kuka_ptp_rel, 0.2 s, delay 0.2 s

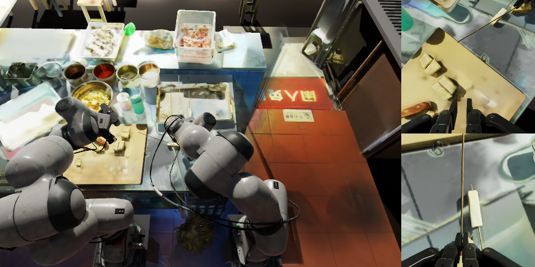R joints 80 31 -42 -131 86 148 -112, 434 37 50, 8 39 -92, 98 -20 0, 6. L joints 2 -26 12 -160 -11 140 70, 386 356 220, 15 -19 -97, -77 -64 0, 17. Camera -184 -33 1255, 50 -2 -86, 0 -100 3

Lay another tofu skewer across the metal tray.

R: GRIP(6.9)
L: GRIP(17.0)
